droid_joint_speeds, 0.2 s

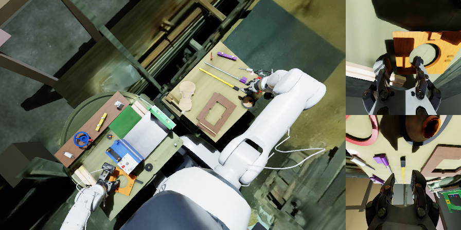R joints 74 -16 -161 -77 172 25 28, 91 -662 86, 29 7 -95, -24 97 0, 42. L joints -8 -37 53 -100 24 -12 -27, 305 295 55, 1 -16 -99, -93 -37 5, 63. Camera 231 -151 1132, 7 -8 -99, -73 -68 0

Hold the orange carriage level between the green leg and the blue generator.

[0.00, 0.00, 0.00, 0.00, 0.00, 0.00, 0.00, 0.64, 0.07, -0.05, -0.01, 0.06, 0.00, 0.02, 0.04, 0.48]
